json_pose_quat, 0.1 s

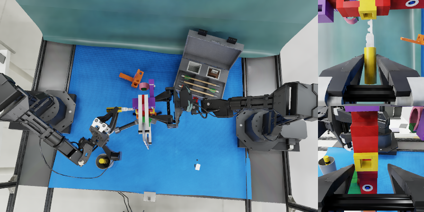R 4 16 228, -12 99 -8, 99 12 -2, 51. L -17 139 248, 86 -51 2, 4 2 -100, 17. Camera -195 -21 1047, 25 1 -97, 8 -100 1
{"right": {"position": [0.004, 0.016, 0.228], "rotation": [0.512, -0.491, -0.546, -0.446], "gripper": 0.051}, "left": {"position": [-0.017, 0.139, 0.248], "rotation": [0.366, -0.334, 0.614, -0.614], "gripper": 0.017}}

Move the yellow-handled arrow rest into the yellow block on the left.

{"right": {"position": [-0.001, 0.017, 0.230], "rotation": [0.512, -0.483, -0.552, -0.447], "gripper": 0.052}, "left": {"position": [-0.019, 0.137, 0.250], "rotation": [0.363, -0.337, 0.613, -0.615], "gripper": 0.000}}
